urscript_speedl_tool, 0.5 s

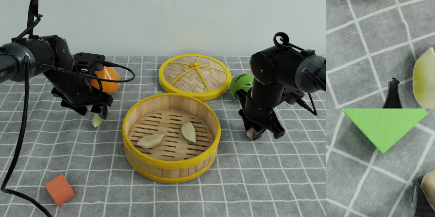R 222 486 447, 13 99 10, 43 3 -90, 23. L -170 463 491, 15 95 28, 95 -6 -31, 54. Camera 503, 0 68 73, 100 0 0

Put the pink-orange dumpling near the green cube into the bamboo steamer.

speedl(in_tool([-0.032, 0.000, -0.107, 0.22, 0.03, -0.28]), a=5) # right
rq_move(255) # right
speedl(in_tool([-0.005, -0.002, 0.025, 0.00, 0.00, -0.01]), a=5) # left
rq_move(113) # left
